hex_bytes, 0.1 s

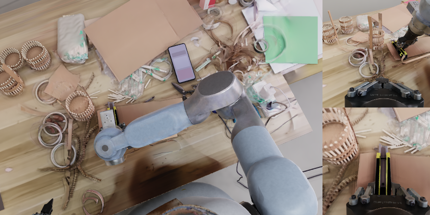R -171 1300 310, -8 92 39, 98 0 20, 36. L -333 1136 37, 14 64 75, 98 0 -18, 0. Camera 1322, 0 96 28, 100 0 0

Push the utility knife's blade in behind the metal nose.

80B8017FE800800800FFF8038098067FA7FE809FFF
